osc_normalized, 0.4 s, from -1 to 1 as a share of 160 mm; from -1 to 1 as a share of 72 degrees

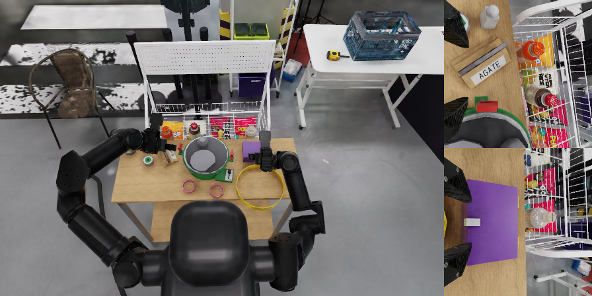R 571 -239 193, 61 -1 -79, -1 -100 1, 57. L 577 223 260, 47 -7 -88, -16 -99 0, 69. Camera -147 -31 1361, 54 -1 -84, -2 -100 1

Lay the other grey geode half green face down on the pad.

[0.000, 0.000, 0.000, 0.000, 0.000, 0.000, -0.20, -0.064, 0.250, -0.159, -0.004, -0.002, 0.043, -0.48]
